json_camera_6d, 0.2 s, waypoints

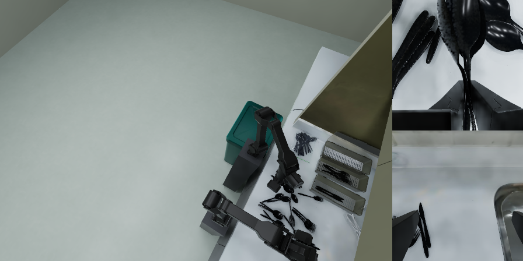R 425 521 838, 66 65 39, -53 76 -37, 85. L 468 285 1194, 18 58 80, -71 64 -30, 4. Camera 1263, 0 -44 -90
{"right": {"position": [0.425, 0.521, 0.838], "rotation": [0.536, -0.042, -0.843, -0.528, 0.763, -0.374], "gripper": 0.085}, "left": {"position": [0.468, 0.285, 1.194], "rotation": [0.684, 0.509, -0.522, -0.707, 0.640, -0.302], "gripper": 0.004}}

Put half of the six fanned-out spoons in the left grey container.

{"right": {"position": [0.425, 0.520, 0.838], "rotation": [0.536, -0.041, -0.843, -0.528, 0.763, -0.373], "gripper": 0.085}, "left": {"position": [0.468, 0.274, 1.171], "rotation": [0.684, 0.512, -0.520, -0.708, 0.639, -0.301], "gripper": 0.000}}
